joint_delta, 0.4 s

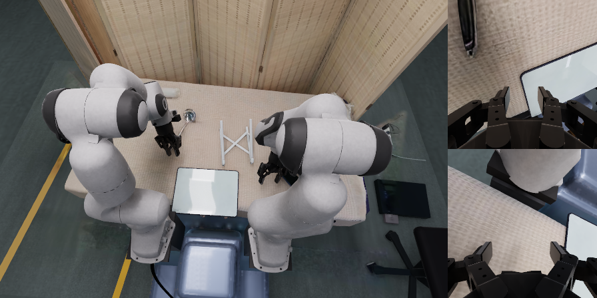R joints 2 -1 -6 -161 9 124 102, 209 -240 77, -57 17 -81, -26 89 37, 77. L joints -3 9 4 -144 -16 119 -17, 318 207 86, -52 -24 -82, -16 -91 37, 38. Camera -169 -47 1103, 46 2 -89, 6 -100 2

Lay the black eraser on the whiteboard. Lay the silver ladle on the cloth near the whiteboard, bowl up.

R486488494497370546525501 L470540493575564529441501
